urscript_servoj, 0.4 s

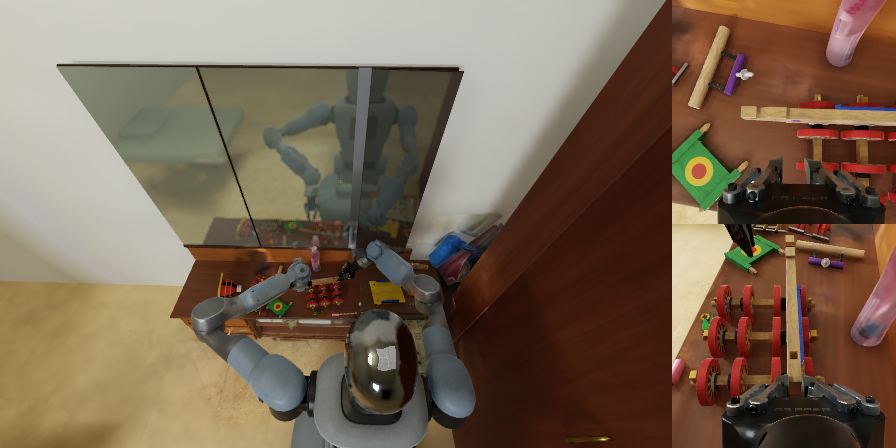R joints 13 84 -68 31 41 1 -62, 597 94 69, -10 62 -78, 98 17 1, 14. L joints -16 -34 63 -100 -143 26 -66, 507 263 112, 26 5 -97, 18 -98 -1, 24. Camera -124 76 1340, 66 2 -75, 3 -100 0
servoj([0.2288, 1.4735, -1.1843, 0.5469, 0.7096, 0.0138, -1.0864]) # right
rq_move(220) # right
servoj([-0.2821, -0.5975, 1.0915, -1.7507, -2.5017, 0.4610, -1.1538]) # left
rq_move(195) # left

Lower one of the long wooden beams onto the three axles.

servoj([0.2133, 1.4942, -1.1877, 0.5061, 0.7069, 0.0349, -1.0889]) # right
rq_move(255) # right
rq_move(194) # left
